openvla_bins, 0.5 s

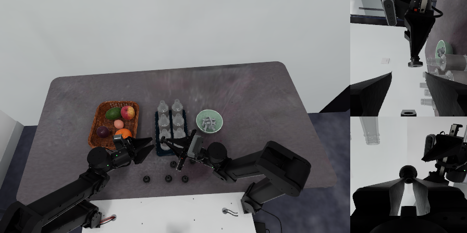R -26 97 778, -93 -36 13, -37 80 -47, 12. L -92 102 762, 89 -40 23, 5 56 82, 56. Camera 920, -1 -51 -86

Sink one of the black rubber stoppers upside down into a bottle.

128 129 128 128 128 128 0 148 119 133 128 128 128 162
